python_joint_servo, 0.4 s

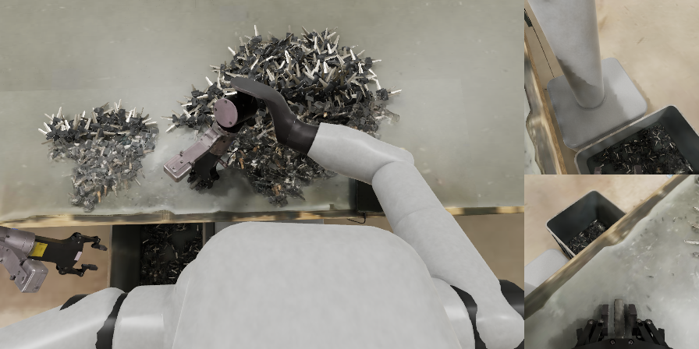R joints 47 0 -73 -72 1 13 74, 230 195 16, -49 49 -72, 71 70 0, 24. L joints -44 116 94 -101 -15 -57 -59, 53 425 61, -26 -57 -78, -91 42 0, 42. Camera 124 26 788, 15 -1 -99, -4 -100 0
right.servo_j([0.823, 0.006, -1.271, -1.251, 0.019, 0.234, 1.297])
right.gripper.move(0.024)
left.servo_j([-0.766, 2.017, 1.637, -1.763, -0.269, -0.995, -1.038])
left.gripper.move(0.042)

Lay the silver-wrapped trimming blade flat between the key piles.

right.servo_j([0.964, 0.078, -1.293, -1.344, 0.169, 0.296, 1.315])
